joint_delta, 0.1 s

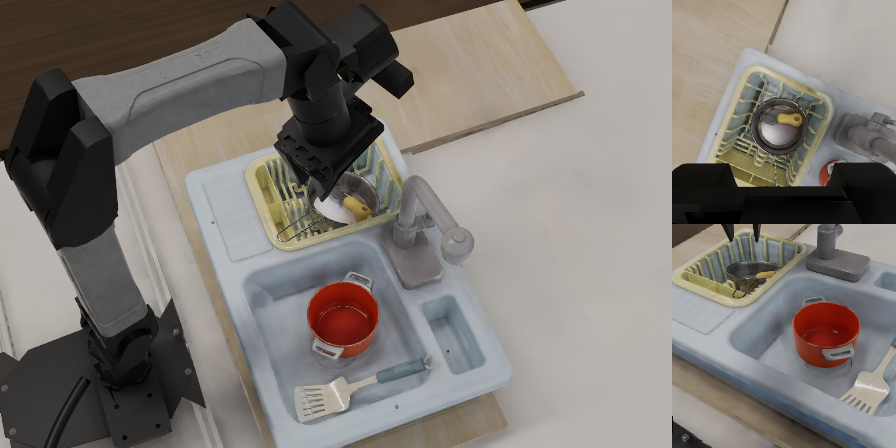R joints 16 91 81 -67 -2 -8, 278 79 165, 21 9 -97, 41 -91 0, 32. Camera 100 -484 1041, 18 49 -85, 94 -35 0

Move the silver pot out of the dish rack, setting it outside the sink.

R505515480495501495499
